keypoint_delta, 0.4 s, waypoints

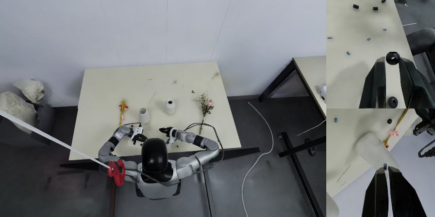R -19 1042 386, -80 46 40, -60 -68 -42, 2. L -116 1093 326, 84 51 -20, -9 -24 -97, 14. Camera 1160, 0 89 46, 100 0 0

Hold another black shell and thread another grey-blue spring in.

R506525497465423495479430491 L537507485539421589526425556
